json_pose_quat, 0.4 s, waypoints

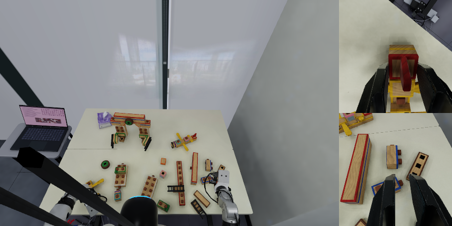R 271 -349 150, 83 -12 -55, -15 -99 -1, 16. L 193 292 36, -1 -1 -100, -56 83 0, 31. Camera -62 -68 1000, 68 -4 -73, -3 -100 2
{"right": {"position": [0.271, -0.349, 0.150], "rotation": [0.033, 0.877, -0.069, 0.474], "gripper": 0.016}, "left": {"position": [0.193, 0.292, 0.036], "rotation": [0.008, 0.295, -0.956, 0.004], "gripper": 0.031}}

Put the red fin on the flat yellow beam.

{"right": {"position": [0.295, -0.304, 0.126], "rotation": [-0.039, 0.893, 0.005, 0.448], "gripper": 0.047}, "left": {"position": [0.193, 0.292, 0.034], "rotation": [0.004, 0.295, -0.955, 0.002], "gripper": 0.046}}
